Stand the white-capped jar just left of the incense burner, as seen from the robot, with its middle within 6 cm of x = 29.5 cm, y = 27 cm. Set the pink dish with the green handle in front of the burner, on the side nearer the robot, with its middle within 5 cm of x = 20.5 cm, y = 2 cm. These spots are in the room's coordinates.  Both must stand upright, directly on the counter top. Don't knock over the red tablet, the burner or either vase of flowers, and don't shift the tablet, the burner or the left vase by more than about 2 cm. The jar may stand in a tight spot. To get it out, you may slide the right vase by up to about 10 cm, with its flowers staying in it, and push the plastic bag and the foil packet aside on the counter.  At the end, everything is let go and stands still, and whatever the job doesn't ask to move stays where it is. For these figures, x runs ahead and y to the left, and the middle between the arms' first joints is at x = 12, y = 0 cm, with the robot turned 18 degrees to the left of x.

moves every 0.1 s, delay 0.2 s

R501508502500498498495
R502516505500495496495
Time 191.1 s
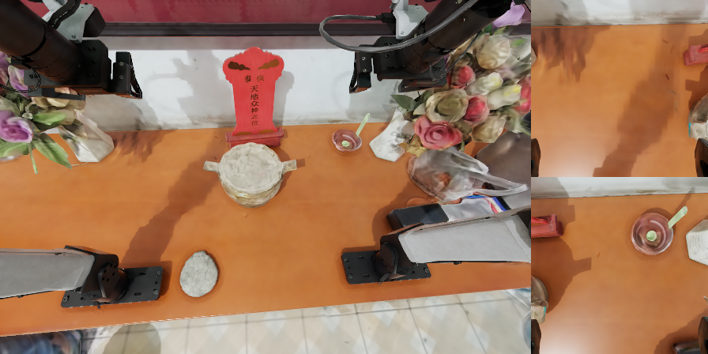C557 R556562345495589545600502507098 L432562336498588548600499505098

R503529509500491492489
R504533514503487489491
R506542520505483485482
R508549526506480482486
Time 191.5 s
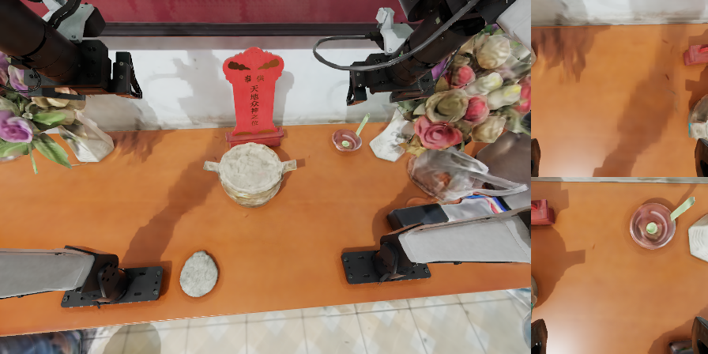C557 R556573346497592539599497514086 L432562336498588548600499505098

R509555531507477480479
R509557536508475478486
R508556538509474478480
R508555540509474478487
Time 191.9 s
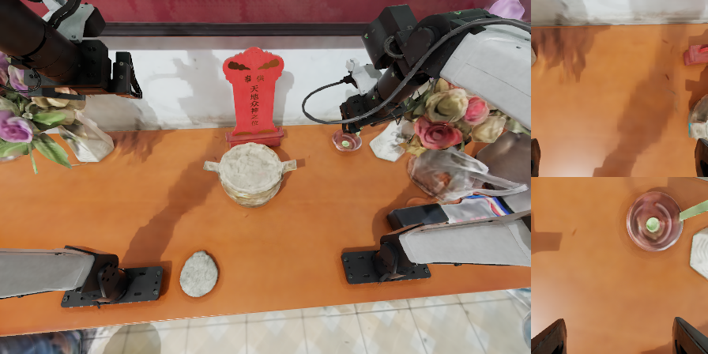C557 R559592348504593537593483532063 L432562336498588548600499505098

R507546537509477481484
R506537536509480483491
R504524531509485486491
R504517526508488489495
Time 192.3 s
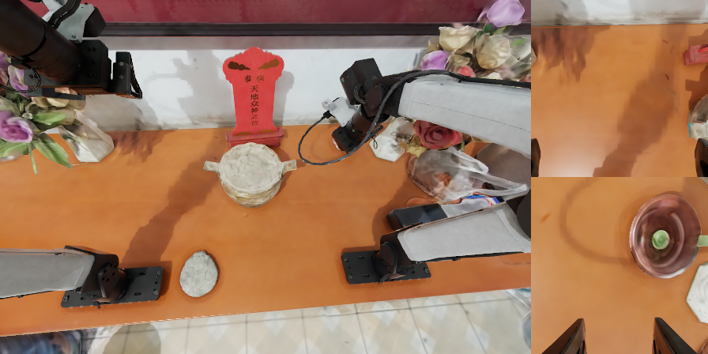C557 R561613355512591539578467554040 L432562336498588548600499505098

R504506519507493492500
R503500514505496495500
R504497510504498497500
R504498507503499497500
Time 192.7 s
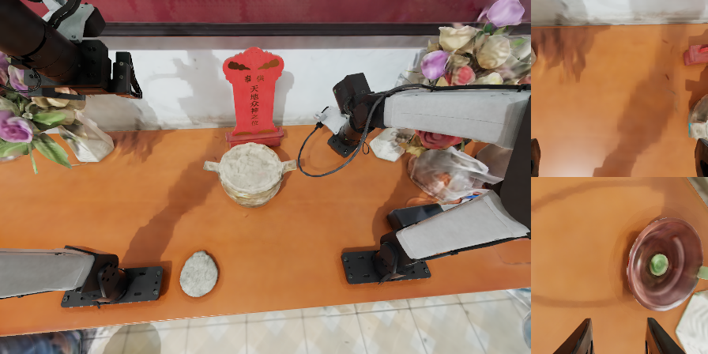C557 R561619360514588545567458561034 L432562336498588548600499505098

R504499505502500497500
R504500503
R503501502
R502501501
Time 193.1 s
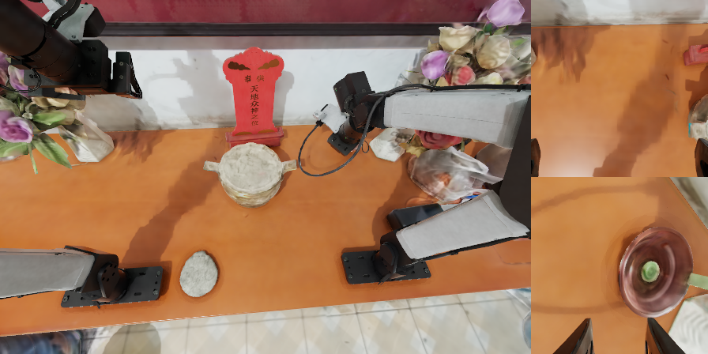C557 R561619362515587547566456561034 L432562336498588548600499505098

hold
hold
hold
hold
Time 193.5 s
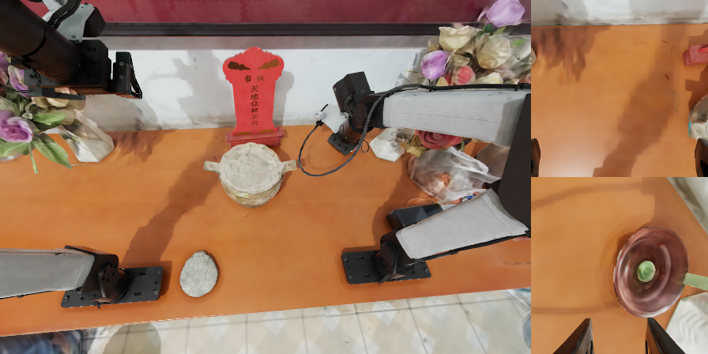C557 R562619362516586548565454560034 L432562336498588548600499505098

R501506502
R502512506
R504521511
R505526514
R504527517
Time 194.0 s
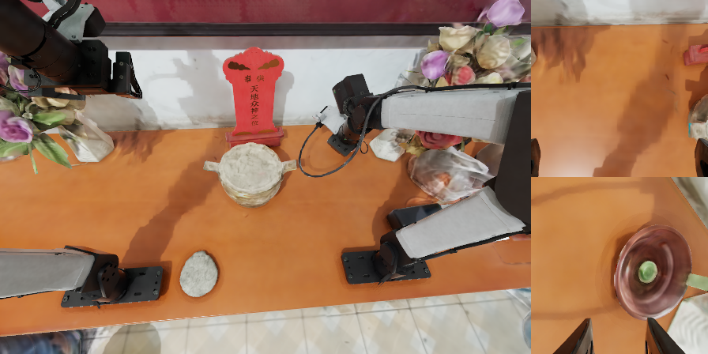C557 R563621363517587547565454560034 L432562336498588548600499505098

R502525519502499502500
R499519519503498503500
R498515517503498503500
R496508512503498504500
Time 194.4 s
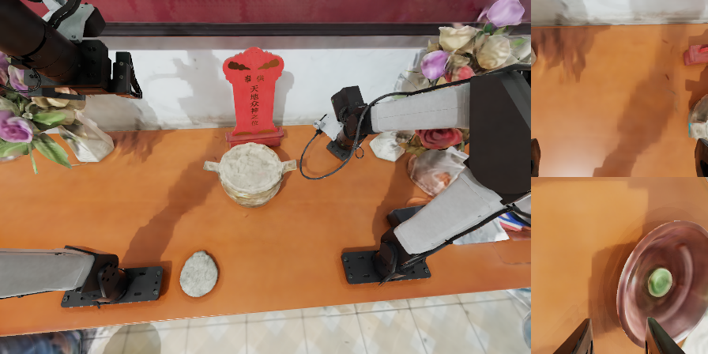C557 R566632367520587545565454560034 L432562336498588548600499505098

R495503509502498504500
R495501505502498503491
R495501504501499503491
R495502502500499503486
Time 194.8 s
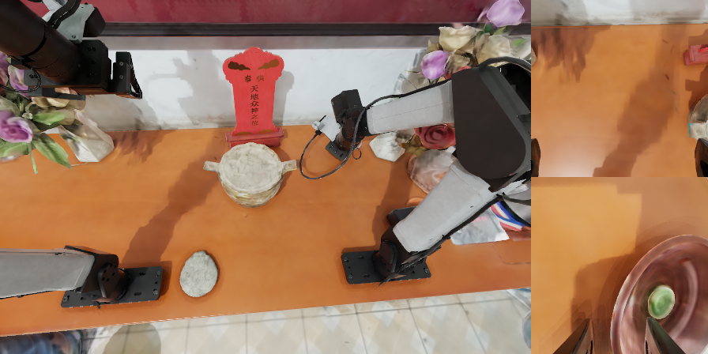C557 R566634369519586547565453560032 L432562336498588548600499505098

R496502501499499503491
R496501501500499502489
R495500500500499502493
R496499500500499502493
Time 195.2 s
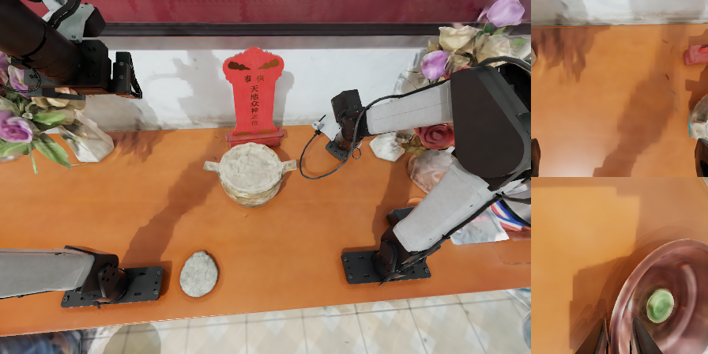C557 R566635370519586547565453560014 L432562336498588548600499505098

R496499500
R496499500500499502493
R497499499499499502494
R497499499499499502495
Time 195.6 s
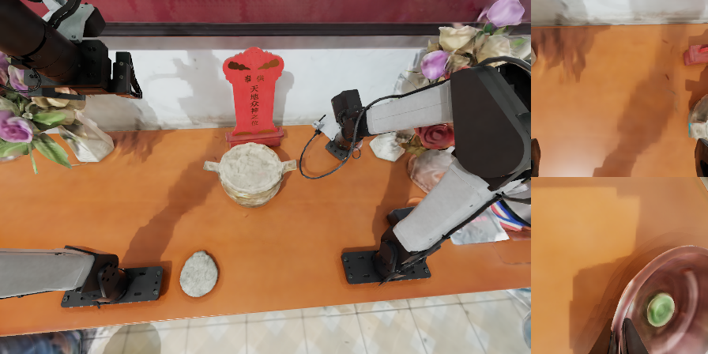C557 R566635370518586548565453559006 L432562336498588548600499505098

R497499499499499502495
R497499499
R497499499
R497499499
R497499499
R497499499
R497499499
R497499499
R498499499
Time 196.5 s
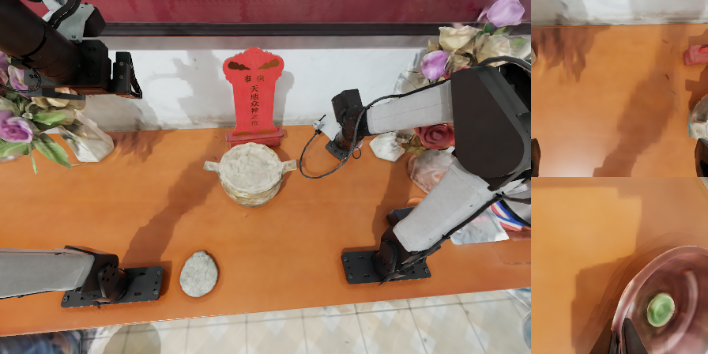C557 R566634370518586547565454560006 L432562336498588548600499505098

hold
hold
hold
R498492500
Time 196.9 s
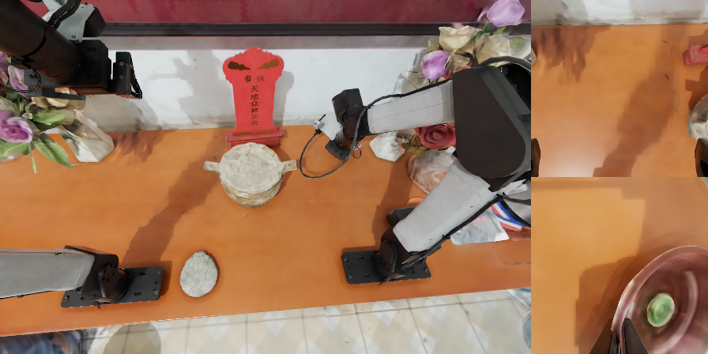C557 R566634370516587547566455560006 L432562336498588548600499505098

R496483499501499499495
R496479485501498499495
R495475474503497498495
R497479455504497497495
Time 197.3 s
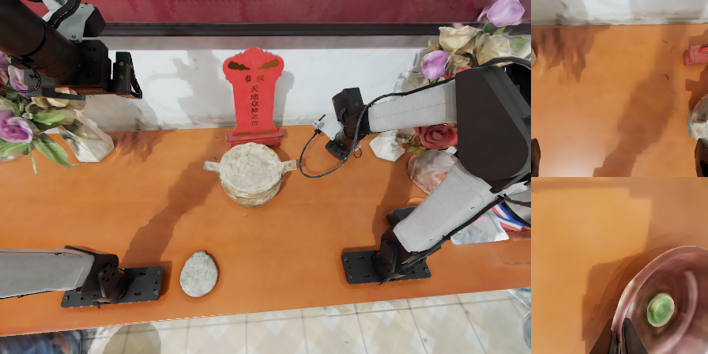C557 R564633368514588545566458563006 L432562336498588548600499505098

R500489439502496496495
R502496429501496496495
R504497428502497496495
R504496429502498495495
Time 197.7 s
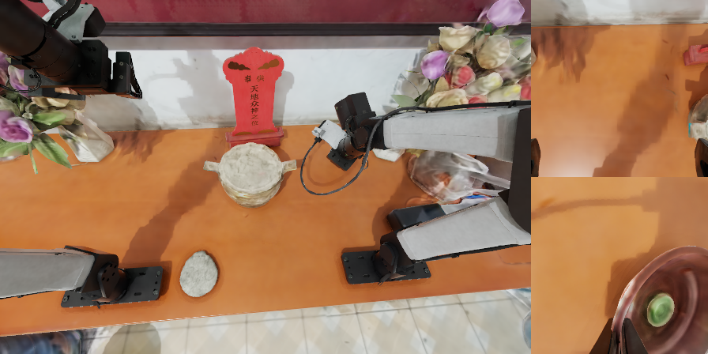C557 R560627349508588547561459568006 L432562336498588548600499505098

R506496430502499494495
R500499432502493493495
R496501433502488492495
R488503445502481492495
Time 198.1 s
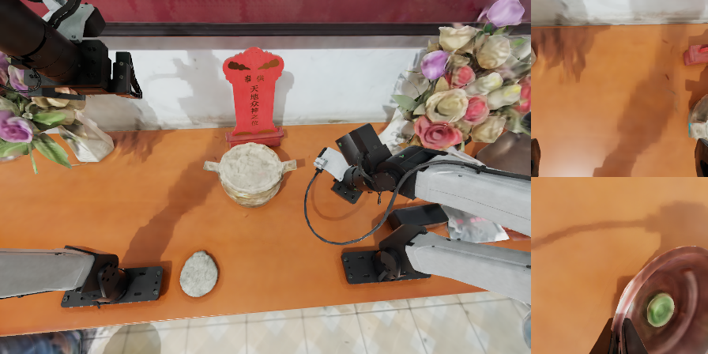C557 R555624325498587549552459575006 L432562336498588548600499505098

R483503459504478492495
R479503470506476493495
R473501475508474495495
R468499474508471498495
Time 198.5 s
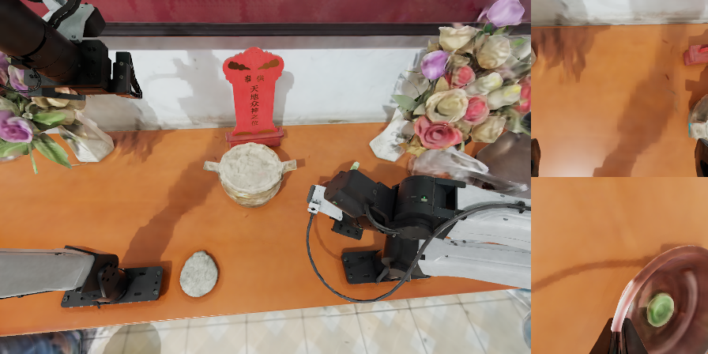C557 R546625307485589544527461588006 L432562336498588548600499505098

R463497474509470500495
R450495474509468503495
R439494472508467505495
R427492476507471507495
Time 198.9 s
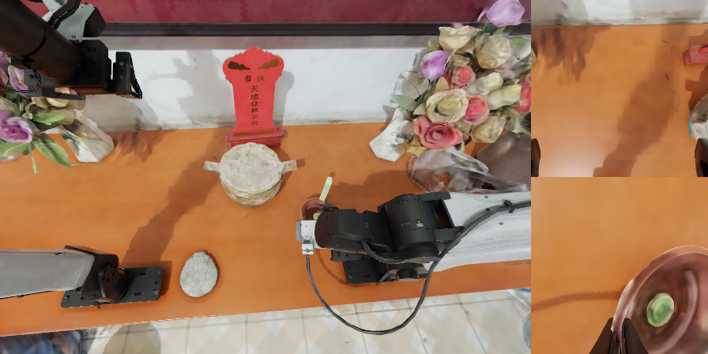C557 R536627293474590535486460591006 L432562336498588548600499505098

R419490478505474510495
R423492484505479511495
R430493487504482512495
R450499493504488510495
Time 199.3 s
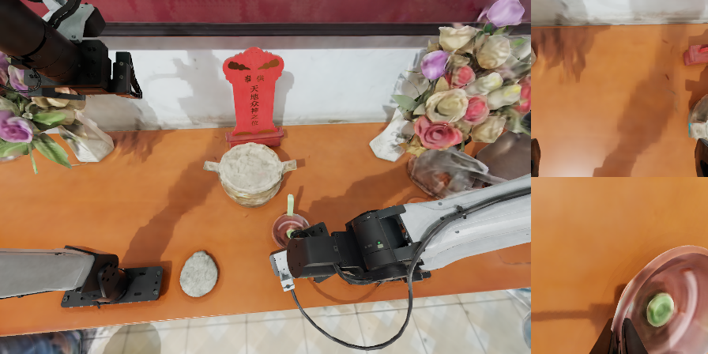C557 R522629285469591528463461584006 L432562336498588548600499505098

R466504498505493509495
R478506502505497508495
R484507504505498507495
R489506505505499505495
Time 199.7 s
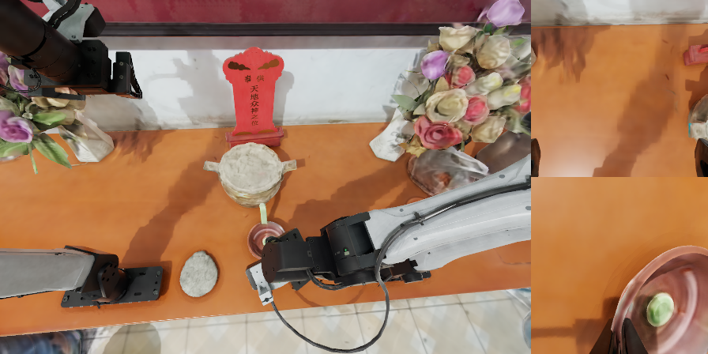C557 R510632282462590523454460580006 L432562336498588548600499505098

R492503506505500504495
R492500506505500504495
R494499506505501504495
R495500507505501503495
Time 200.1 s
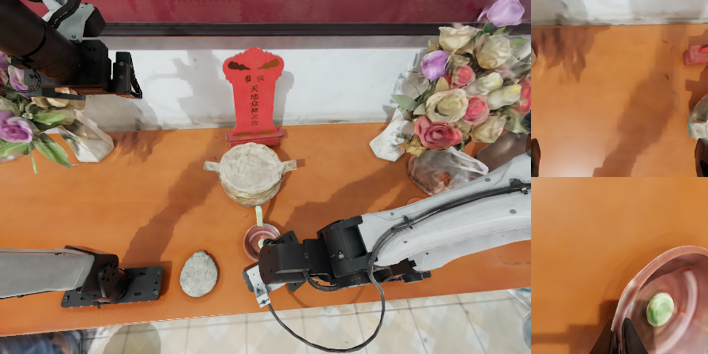C557 R508633281460589522454460579006 L432562336498588548600499505098

R495500507506501503495
R496500507506501503495
R498499506505501502495
R498499505503501502495
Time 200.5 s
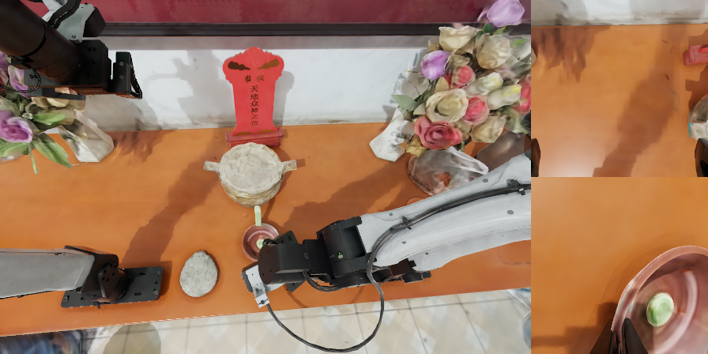C557 R507634281458588524455457578006 L432562336498588548600499505098

R499498503
hold
hold
hold
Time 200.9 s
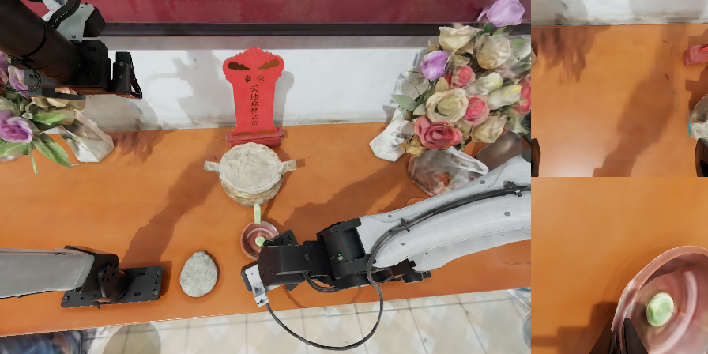C557 R506633283457586527456454577006 L432562336498588548600499505098

hold
hold
R500499500500500499525
R500499500500500499525
R504491497500500499518
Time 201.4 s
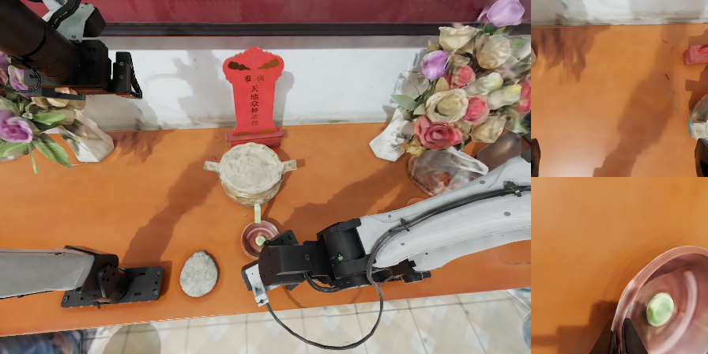C557 R506633283457586527456454577011 L432562336498588548600499505098

R508484495
R513468491500501500500
R515457490499503501500
R520444492498509501505
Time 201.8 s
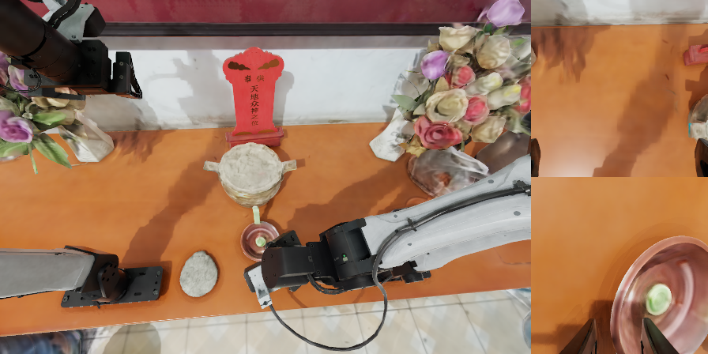C557 R508631282458587527455454576029 L432562336498588548600499505098

R528439496498514498505
R540445514494523498509
R551454532490531498506
R559469548487536498508
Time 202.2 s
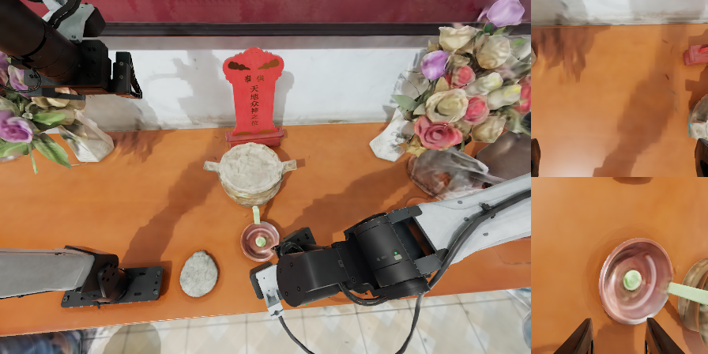C557 R511612278453584526461454580035 L432562336498588548600499505098

R559477551484536499505
R554482546481533500507
R550482540479530502505
R545481535478527504508
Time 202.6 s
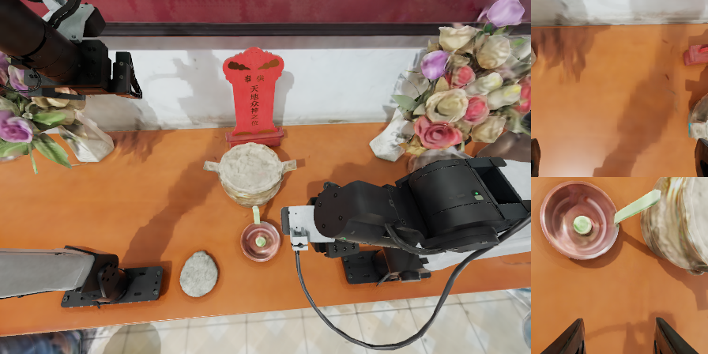C557 R526600294461586534498462593044 L432562336498588548600499505098

R540479532479523507505
R538479526481521509508
R535479521482520510506
R535481514486521511508
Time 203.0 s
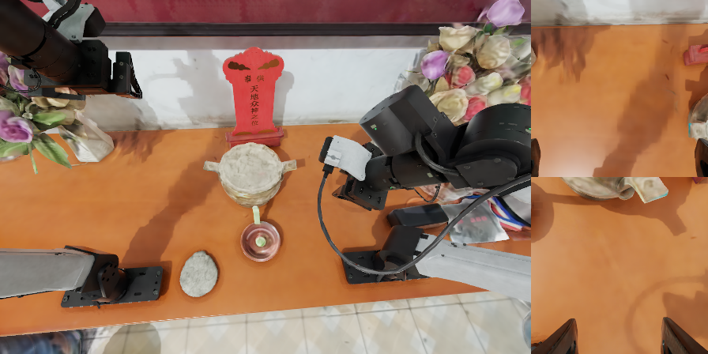C557 R544593312471589535542478588054 L432562336498588548600499505098

R536481510489522511505
R539482504493524511506
R541481500496526510500
R542482496499527509507
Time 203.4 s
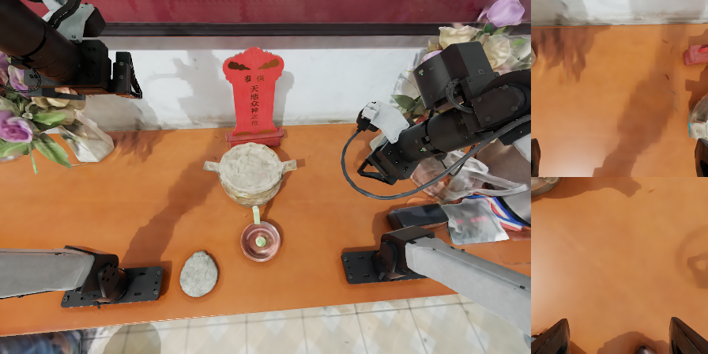C557 R562588322478592533574493567064 L432562336498588548600499505098

R542483494501528508505
R543484493504528508508
R543484493506529507506
R545485493510528506508
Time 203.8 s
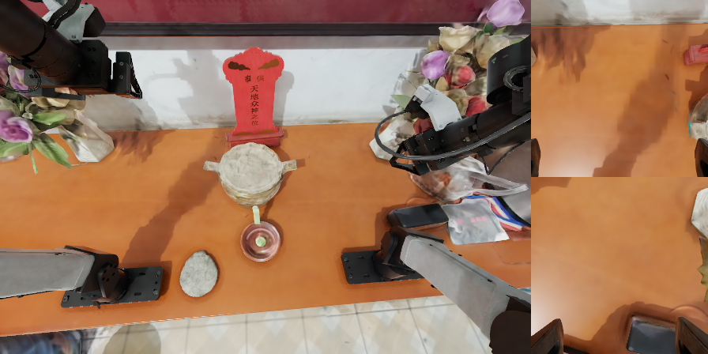C557 R581584321489591541594497533072 L432562336498588548600499505098

R545486493514526504506
R547488492519524502509
R547490494524522499506
R547495494527519497509
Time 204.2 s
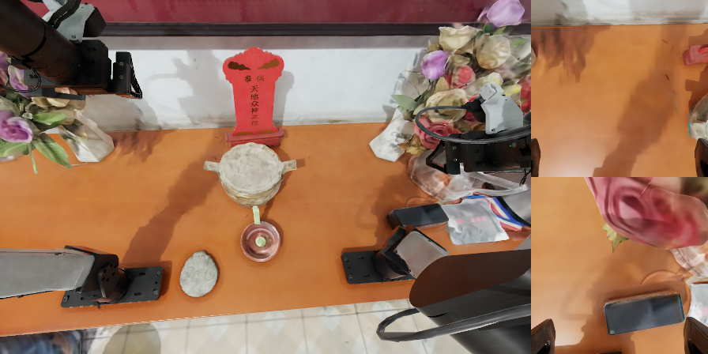C557 R600581316506587550600497493083 L432562336498588548600499505098

R548495496530516495506
R551494500534513491510
R554491504536511487507
R556492513538507484500
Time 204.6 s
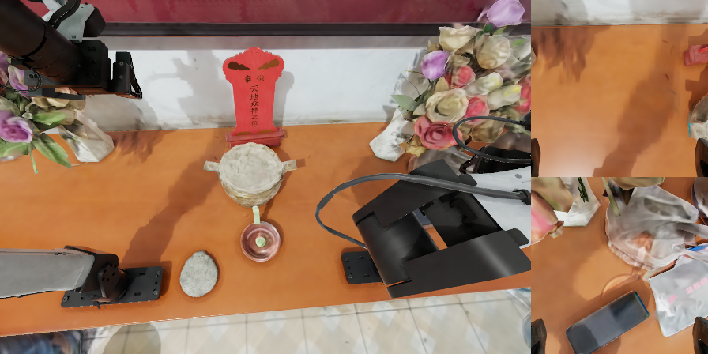C557 R615583310524575561593499464093 L432562336498588548600499505098

R559488519539504481500
R555485523538500480500
R551481523535498479500
R540475520529497480500
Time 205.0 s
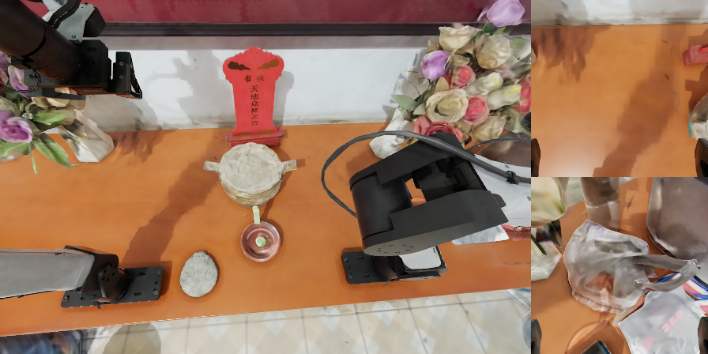C557 R631590311540551576587504451098 L432562336498588548600499505098

R532473517524496481500
R518469514517495483500
R508471510511495487500
R501475506507495490500
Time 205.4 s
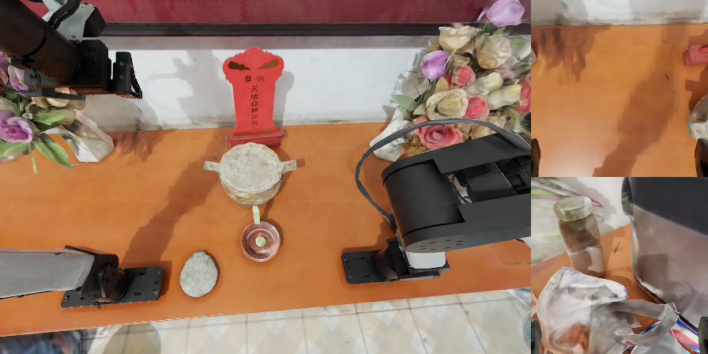C557 R644592315547527584586507449098 L432562336498588548600499505098

R497484505505495495500
R496491505503496498500
R495494504503496499500
R496497503502497500500
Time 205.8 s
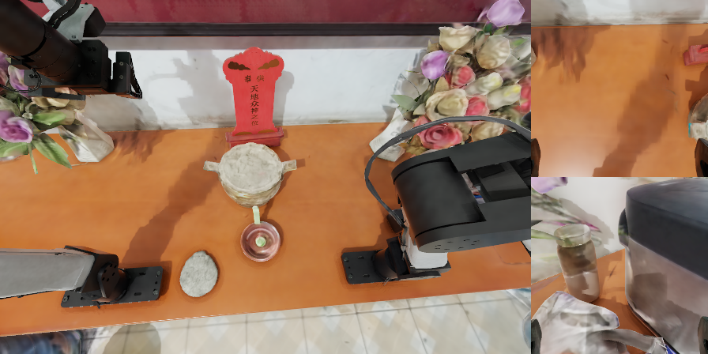C557 R646586316548518586587502451098 L432562336498588548600499505098

R497498502
R498500501
hold
hold
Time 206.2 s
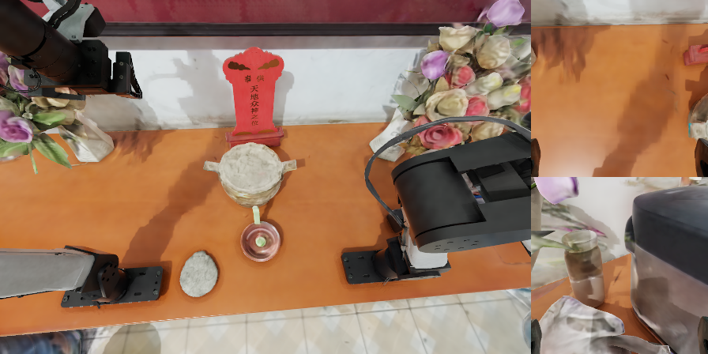C557 R645585317546515588588503453098 L432562336498588548600499505098

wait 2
R505503506499496500500
R510504513499493500500
R518505522500487500500
R525499527500484496500
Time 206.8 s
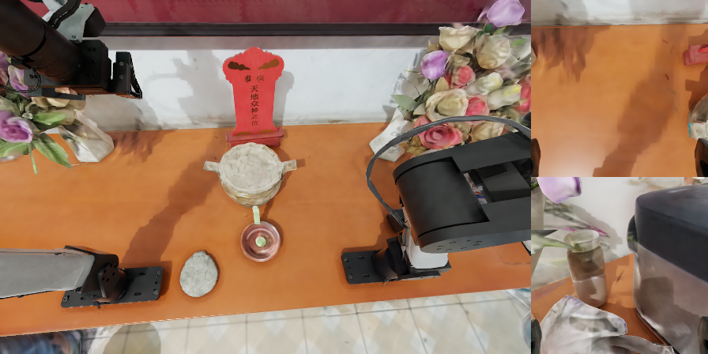C557 R645587318544516588589505455098 L432562336498588548600499505098

R525493525500485493500
R520491522500487492500
R511490513501491492500
R506491506501494493500
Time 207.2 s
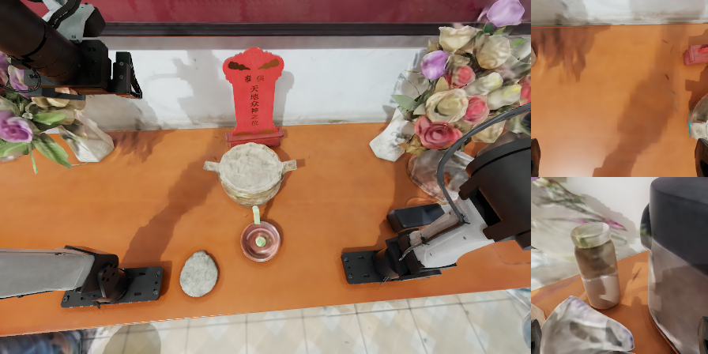C557 R652590327528518594595509470098 L432562336498588548600499505098

R504493502500497494500
R504493501500498495500
R505493501500499496500
R505494500500499497500
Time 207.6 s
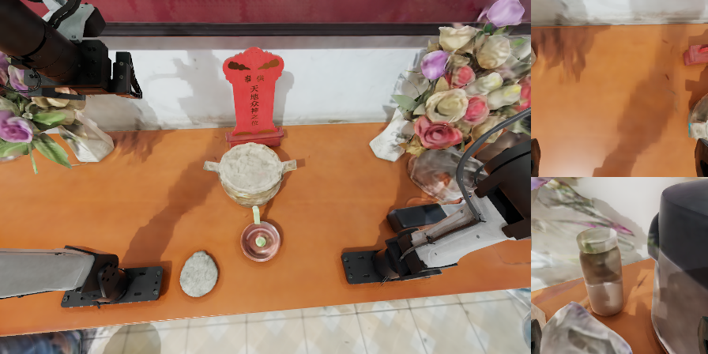C557 R652590329525516595596506474098 L432562336498588548600499505098

R504495500
R503498500
hold
R501502499
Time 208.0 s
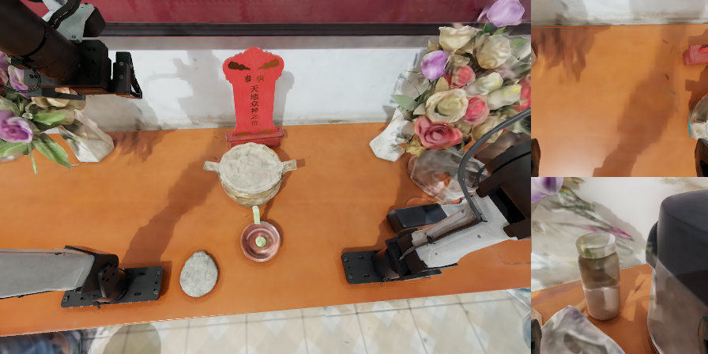C557 R653588329524515596597503475098 L432562336498588548600499505098

hold
hold
hold
R502502506500499500500
R504503512500498499500
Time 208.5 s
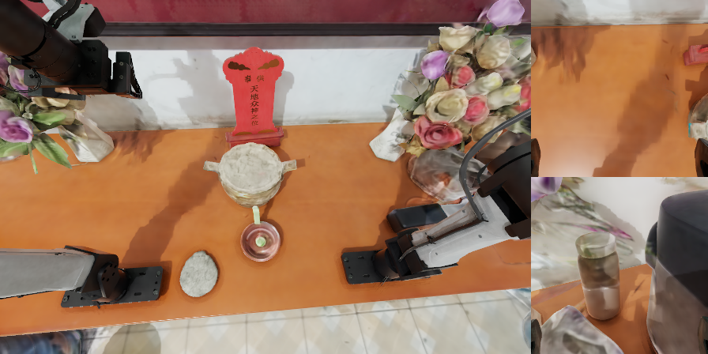C557 R654588329524516596597503475098 L432562336498588548600499505098

R507505521500497499500
R510503528501496498500
R511504530501497499500
R511506530501499501500
